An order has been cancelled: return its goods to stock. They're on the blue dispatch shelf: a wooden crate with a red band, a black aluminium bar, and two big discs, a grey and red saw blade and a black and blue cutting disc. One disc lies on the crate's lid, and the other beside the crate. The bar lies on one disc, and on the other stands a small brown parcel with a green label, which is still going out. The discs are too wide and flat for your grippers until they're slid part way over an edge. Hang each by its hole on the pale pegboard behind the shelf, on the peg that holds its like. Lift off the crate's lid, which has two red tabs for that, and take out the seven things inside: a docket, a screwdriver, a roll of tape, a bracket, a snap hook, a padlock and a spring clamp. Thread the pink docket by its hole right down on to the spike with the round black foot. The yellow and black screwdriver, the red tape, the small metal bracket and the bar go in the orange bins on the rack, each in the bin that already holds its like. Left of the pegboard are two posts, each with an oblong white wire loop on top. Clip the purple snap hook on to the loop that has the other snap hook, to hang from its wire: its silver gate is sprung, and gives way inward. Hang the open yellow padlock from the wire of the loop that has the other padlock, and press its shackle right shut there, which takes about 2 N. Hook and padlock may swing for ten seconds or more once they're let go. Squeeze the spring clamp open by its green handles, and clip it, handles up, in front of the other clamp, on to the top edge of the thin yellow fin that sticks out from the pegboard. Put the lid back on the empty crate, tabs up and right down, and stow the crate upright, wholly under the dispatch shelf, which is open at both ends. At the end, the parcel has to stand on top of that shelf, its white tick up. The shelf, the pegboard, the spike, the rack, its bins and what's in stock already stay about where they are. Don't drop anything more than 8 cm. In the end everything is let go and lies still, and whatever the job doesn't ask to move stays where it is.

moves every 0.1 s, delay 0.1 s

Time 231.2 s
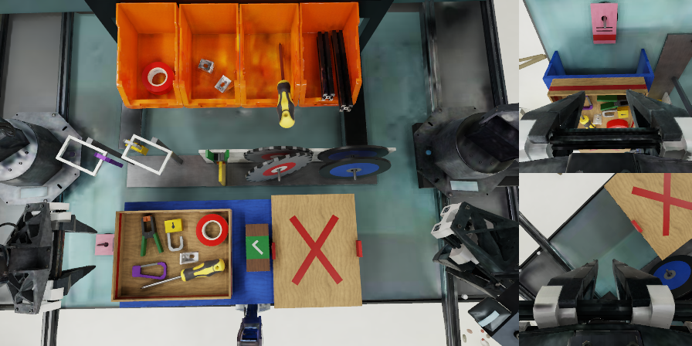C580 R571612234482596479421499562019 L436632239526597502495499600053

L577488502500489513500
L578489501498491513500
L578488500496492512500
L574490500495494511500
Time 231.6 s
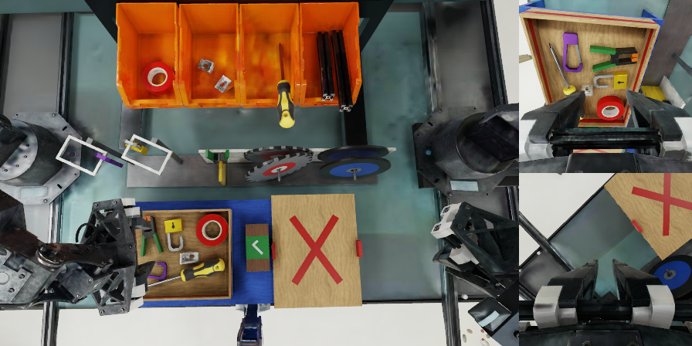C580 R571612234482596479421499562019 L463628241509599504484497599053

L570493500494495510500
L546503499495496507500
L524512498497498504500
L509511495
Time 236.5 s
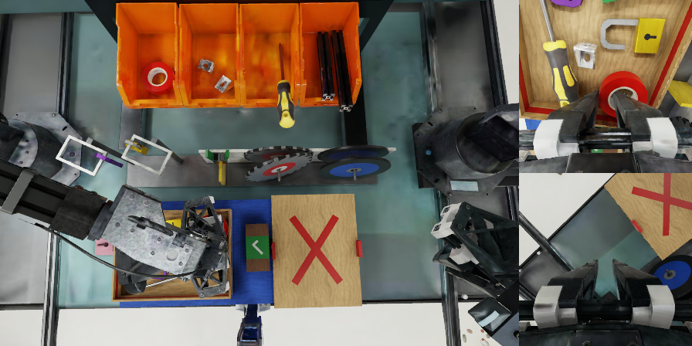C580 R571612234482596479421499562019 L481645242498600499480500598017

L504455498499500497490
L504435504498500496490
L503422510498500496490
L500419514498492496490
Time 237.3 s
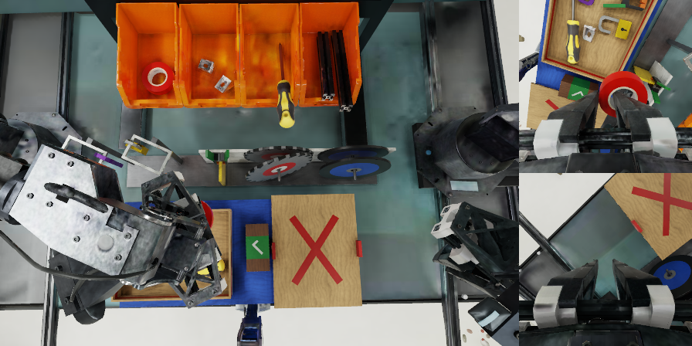C580 R571612234482596479421499562019 L477609248499600499444500583017

L479464528499442498490
L479473536499441499490
L478478542499441499490
L479484550499440498490
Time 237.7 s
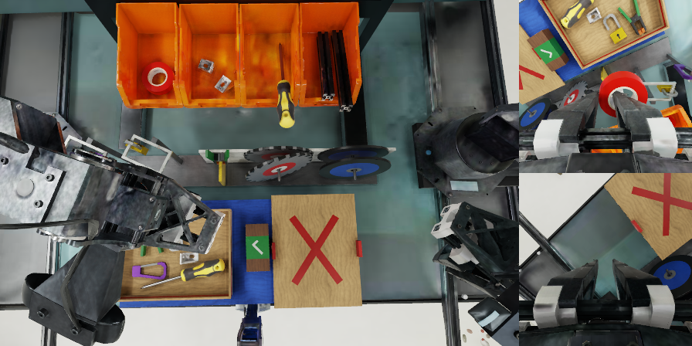C580 R571612234482596479421499562019 L470600258501600498402501522017

L479488555499440498490
L479495562499440498490
L479500566499440498490
L480504570499442498490
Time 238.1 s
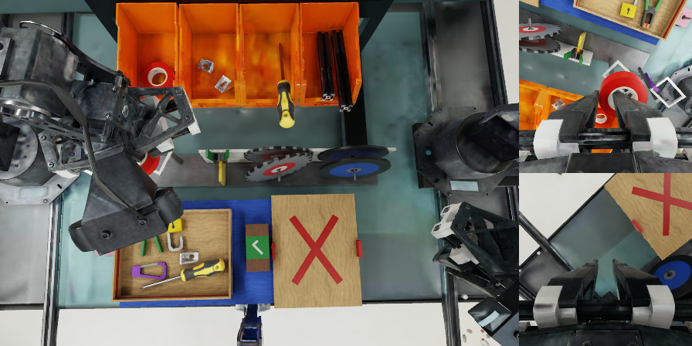C580 R571612234482596479421499562019 L462599279502600499415501447017

L481508572500445499490
L483513573500449499490
L484516573500452499490
L486520568500457499490
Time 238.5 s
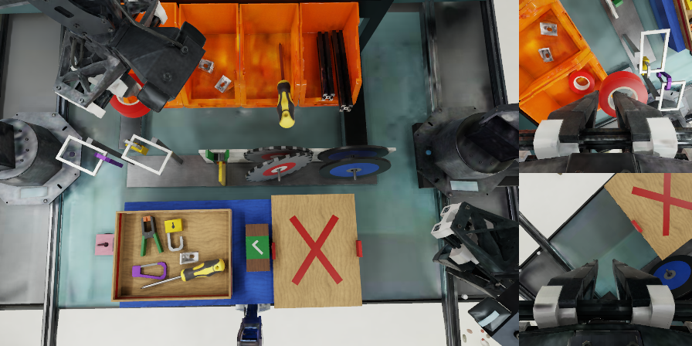C580 R571612234482596479421499562019 L457603301502600500459501409017

L488523562500462499490
L493531541500476500490
L497537524500487500490
L501539509500495500490
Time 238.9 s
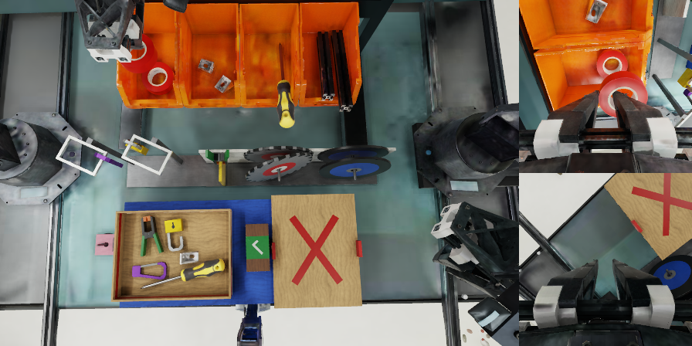C580 R571612234482596479421499562019 L453612320502600501500501400017

L502541504
L501538503
L501534503
L501525503
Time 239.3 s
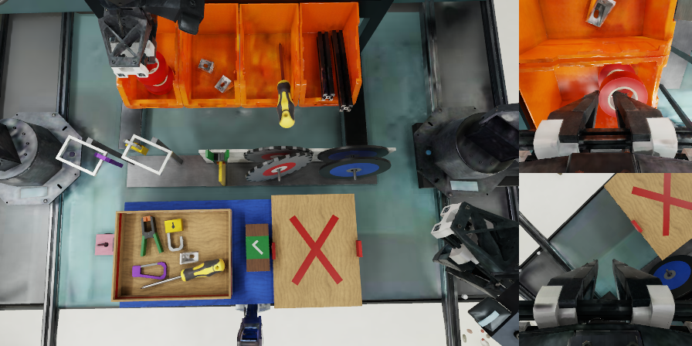C580 R571612234482596479421499562019 L453626321502600501502501400017

L501518502
L500509503
L501504503
L500502503
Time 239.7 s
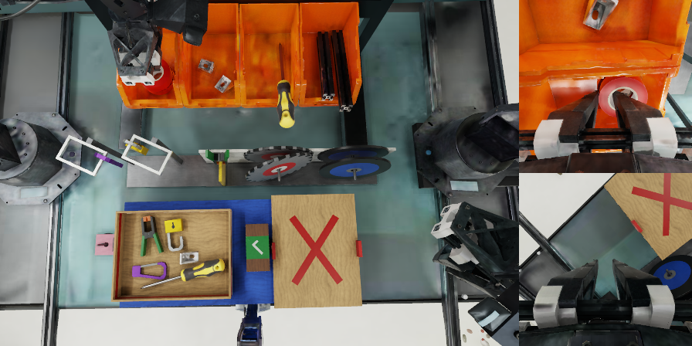C580 R571612234482596479421499562019 L453630321502600501502501400017

L500502503
L501501503
L500501502
L501500502
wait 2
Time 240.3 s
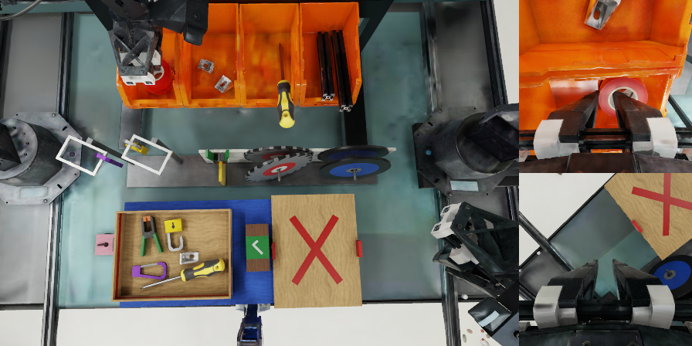C580 R571612234482596479421499562019 L453631321502600501503501400017

hold
hold
L501500501500500500514
L501500500500500500511
L500500501500500500508
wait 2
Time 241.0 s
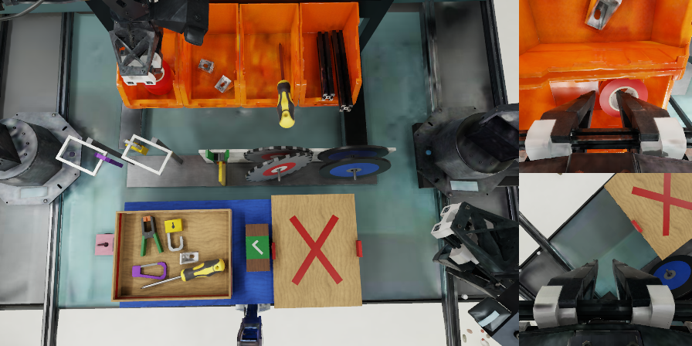C580 R571612234482596479421499562019 L453631321501600501503501400027

hold
L502491501501501498500
L504482501502501497500
L503471501501500497500
L501462500
L501453498501502498500
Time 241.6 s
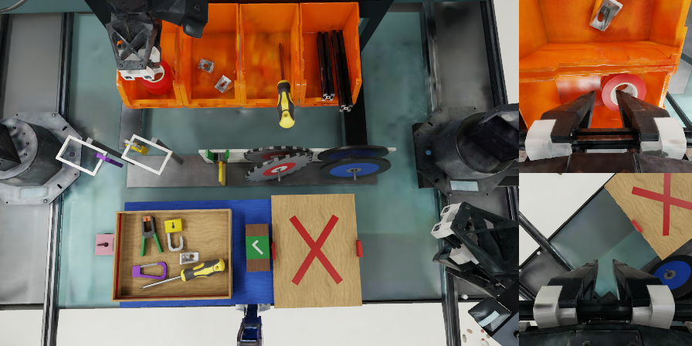C580 R571612234482596479421499562019 L454624322503600501503501400027

L500448496501504498500
L504459476503520499500
L509471457504535499500
L514486438505549499500
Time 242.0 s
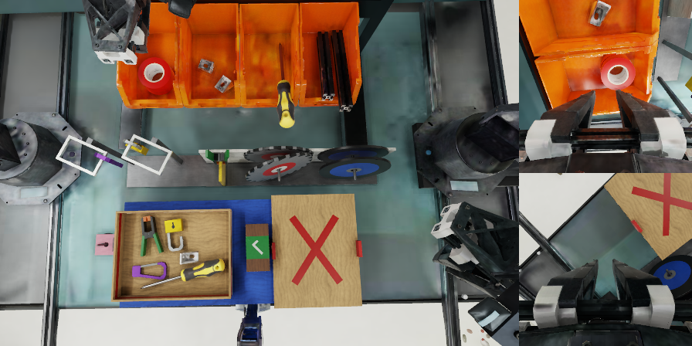C580 R571612234482596479421499562019 L454612319503600503490503401027

L515494430505556499500
L515502428506559500500
L515508428506560502500
L516508429507559501500
